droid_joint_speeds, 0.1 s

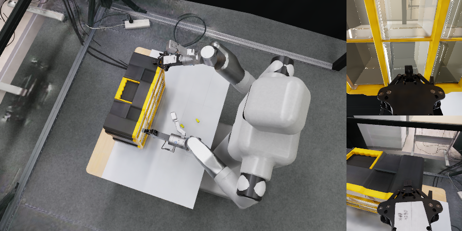R joints 1 7 5 -126 -1 54 22, 507 -195 325, 92 26 -31, 27 -96 1, 0. L joints 11 5 32 -91 84 32 13, 474 92 158, 100 2 -1, -1 0 -100, 0. Camera 234 328 1438, 9 -27 -96, -95 -33 0

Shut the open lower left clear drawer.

[0.01, 0.00, 0.00, 0.01, 0.00, 0.00, 0.00, 1.00, 0.00, 0.00, 0.01, -0.01, 0.00, 0.01, -0.01, 1.00]
